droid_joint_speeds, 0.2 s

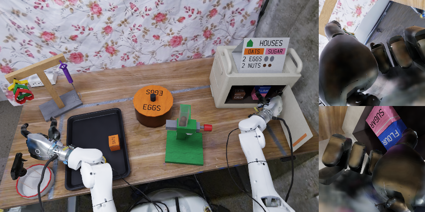R joints -52 -2 11 -91 -20 -33 -41, 613 -524 127, 95 -16 -28, 16 99 0, 73, tips -7 -130 242, -7 -219 242, 9 -149 145, 31 -153 139, 49 -153 126. L joints 61 -4 -8 -109 31 37 44, 551 492 198, 94 20 -27, -21 98 0, 81, tips -42 127 229, -44 223 226, -17 158 128, 3 162 122, 21 171 111. Camera 48 100 885, 60 -10 -80, -16 -99 0

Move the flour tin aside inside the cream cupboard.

[0.27, -0.05, 0.00, 0.39, 0.01, 0.11, -0.04, 0.20, 0.000, 0.000, 0.000, 0.000, 0.000, 0.000, 0.000, 0.000, 0.000, 0.000, 0.000, 0.000, 0.000, 0.000, 0.000, 0.00, 0.00, 0.00, 0.00, 0.00, 0.00, 0.00, 0.12, 0.000, 0.000, 0.000, 0.000, 0.000, 0.000, 0.000, 0.000, 0.000, 0.000, 0.000, 0.000, 0.000, 0.000, 0.000]
